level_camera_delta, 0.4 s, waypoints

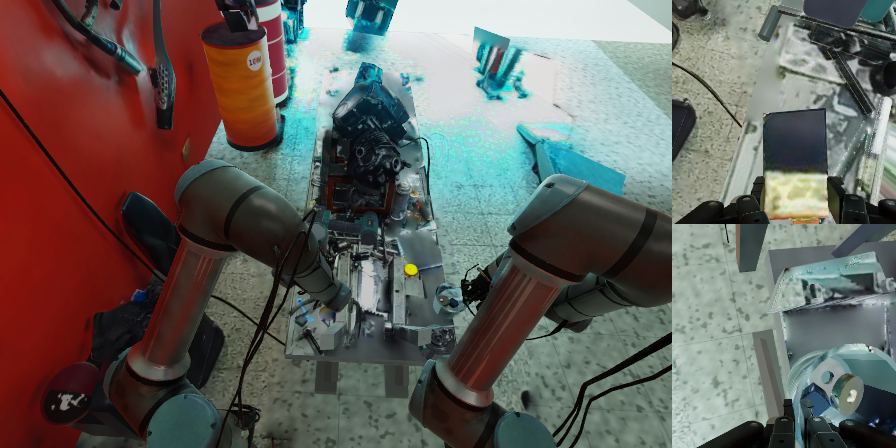R 456 1030 552, -23 97 4, -95 -23 22, 8. L -54 1065 676, -5 97 22, 98 0 22, 53. Camera 1123, 2 76 64, 100 -2 0

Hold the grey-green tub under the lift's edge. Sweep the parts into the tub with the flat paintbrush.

R467510504500500500492 L500515500500500500461
